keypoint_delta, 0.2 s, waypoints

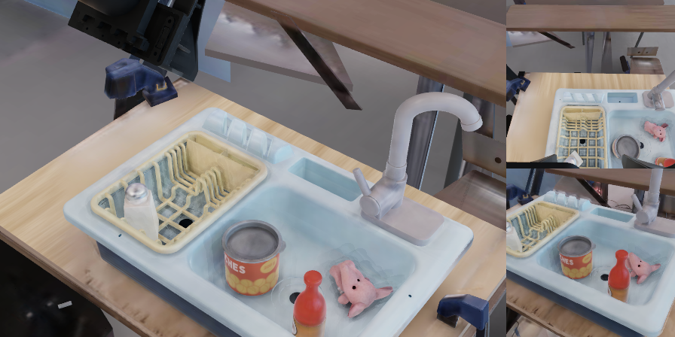R -91 396 636, 46 67 58, 78 0 -62, 74. Camera 687, 0 64 77, 100 0 0

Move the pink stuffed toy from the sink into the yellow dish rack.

R507503502511505492496508489
